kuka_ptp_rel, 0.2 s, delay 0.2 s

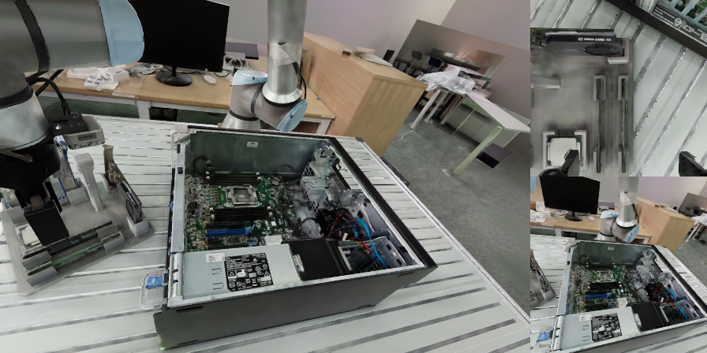R joints 38 -68 95 -117 -91 10, 480 -394 125, 0 0 -100, 88 48 0, 87. Camera 762 -210 483, -70 33 -63, 24 94 23

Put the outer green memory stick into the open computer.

PTP_REL {A1 -0.03, A2 -0.08, A3 -0.06, A4 0.13, A5 0.00, A6 -0.04}
